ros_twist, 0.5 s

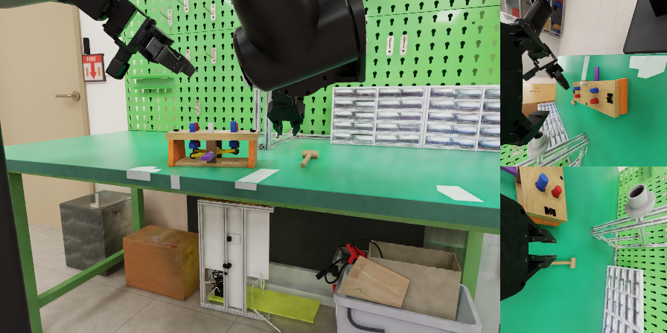R 557 -158 99, 77 20 -61, 23 -97 -2, 28. L 458 69 235, 25 -72 -64, 95 32 0, 108. Camera -280 -426 172, 90 40 -19, 41 -91 0

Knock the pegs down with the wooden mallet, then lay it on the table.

right_twist: {linear: {x: 0.034, y: -0.048, z: -0.050}, angular: {x: -0.06, y: 0.12, z: -0.13}}
right_gripper: {position: 0.030}
left_twist: {linear: {x: 0.000, y: 0.000, z: 0.000}, angular: {x: 0.00, y: 0.00, z: 0.00}}
left_gripper: {position: 0.108}
